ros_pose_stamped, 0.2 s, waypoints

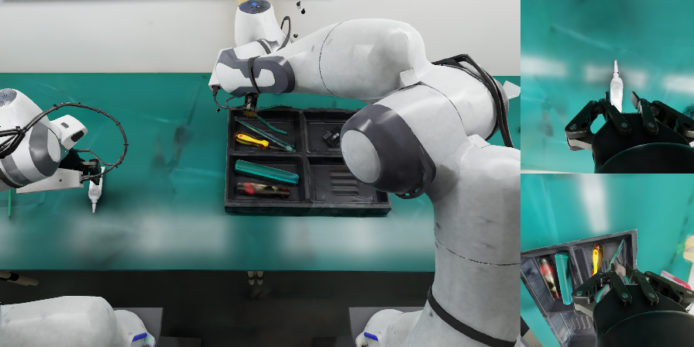R 625 14 88, -2 4 -100, 98 -17 -2, 29. L 396 472 60, 1 -1 -100, -12 99 -1, 52. Camera 2 -6 847, 47 -1 -88, 0 -100 1
right_pose: {position: {x: 0.6249, y: 0.0136, z: 0.0877}, orientation: {x: -0.766, y: -0.643, z: -0.007, w: 0.020}}
right_gripper: {position: 0.0291}
left_pose: {position: {x: 0.3959, y: 0.4722, z: 0.0597}, orientation: {x: -0.062, y: 0.998, z: -0.004, w: 0.003}}
left_gripper: {position: 0.0515}

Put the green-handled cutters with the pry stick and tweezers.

right_pose: {position: {x: 0.6319, y: 0.0106, z: 0.0542}, orientation: {x: -0.772, y: -0.636, z: 0.002, w: -0.001}}
right_gripper: {position: 0.0002}
left_gripper: {position: 0.0517}
